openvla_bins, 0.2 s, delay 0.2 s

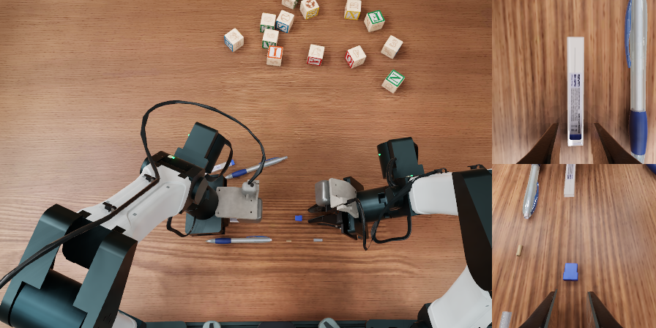R 129 97 901, -83 22 52, 0 -92 39, 21. L -43 98 895, 32 36 88, -2 93 -37, 23. Camera 898, 0 -32 -95

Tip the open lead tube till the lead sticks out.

117 130 125 131 122 131 59 129 129 127 128 136 127 72
